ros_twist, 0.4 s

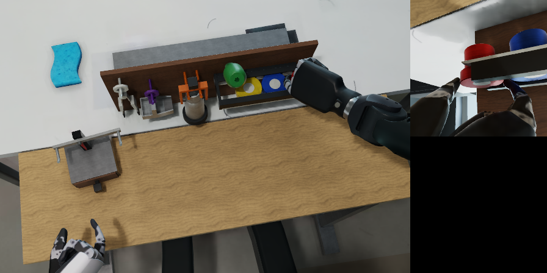R 570 -210 129, 67 -20 -72, 32 95 4, 56, tips 6 86 175, 8 159 188, -6 95 121, -25 98 124, -43 98 120. L 309 287 161, 92 21 -34, 21 -98 -3, 45, tips 4 109 164, 5 177 168, 14 112 108, 34 115 106, 51 120 104. Camera 182 60 1021, 31 -4 -95, -13 -99 0

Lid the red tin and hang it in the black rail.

right_twist: {linear: {x: 0.000, y: 0.005, z: -0.002}, angular: {x: -0.01, y: 0.00, z: -0.01}}
right_gripper: {position: 0.068}
right_thumb: {thumb_x: 0.000, thumb_y: 0.000, thumb_z: 0.000}
right_index: {index_x: 0.000, index_y: 0.000, index_z: 0.000}
right_middle: {middle_x: 0.000, middle_y: 0.000, middle_z: 0.000}
right_ring: {ring_x: 0.000, ring_y: 0.000, ring_z: 0.000}
right_little: {little_x: 0.000, little_y: 0.000, little_z: 0.000}
left_twist: {linear: {x: 0.000, y: 0.000, z: 0.000}, angular: {x: 0.00, y: 0.00, z: 0.00}}
left_gripper: {position: 0.048}
left_thumb: {thumb_x: 0.000, thumb_y: 0.000, thumb_z: 0.000}
left_index: {index_x: 0.000, index_y: 0.000, index_z: 0.000}
left_middle: {middle_x: 0.000, middle_y: 0.000, middle_z: 0.000}
left_ring: {ring_x: 0.000, ring_y: 0.000, ring_z: 0.000}
left_little: {little_x: 0.000, little_y: 0.000, little_z: 0.000}
